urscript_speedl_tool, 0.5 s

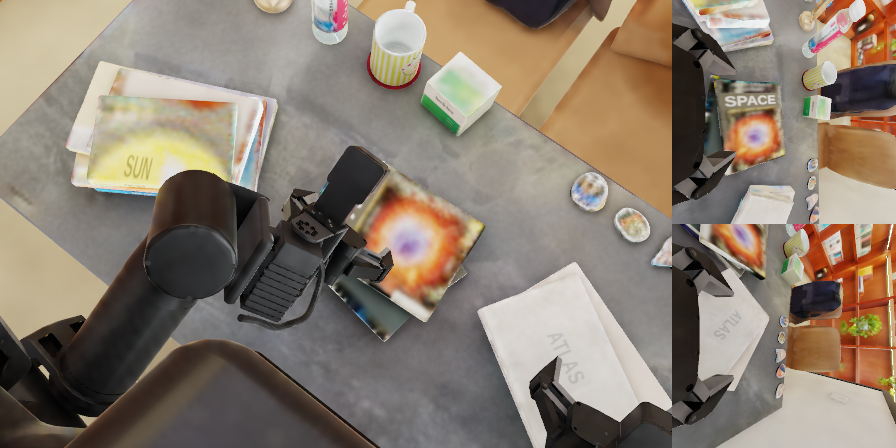R 316 763 10, 39 58 71, 87 2 -49, 107. L 19 761 198, 34 84 42, 78 0 -63, 107. Camera 907, 0 97 26, 100 0 0

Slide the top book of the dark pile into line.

speedl(in_tool([0.000, 0.000, 0.000, 0.00, 0.00, 0.00]), a=5) # right
rq_move(0) # right
speedl(in_tool([0.098, 0.053, 0.063, -0.05, -0.18, 0.06]), a=5) # left
rq_move(0) # left
